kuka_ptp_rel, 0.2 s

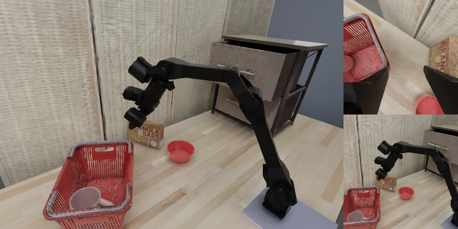R joints 27 120 117 -59 -5 -8, 453 243 195, 40 29 -87, 59 -81 0, 62. Camera -85 542 536, 67 -59 -45, -64 -77 6

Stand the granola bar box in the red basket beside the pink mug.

PTP_REL {A1 -6.63, A2 2.36, A3 3.63, A4 -1.97, A5 -1.38, A6 -2.15}
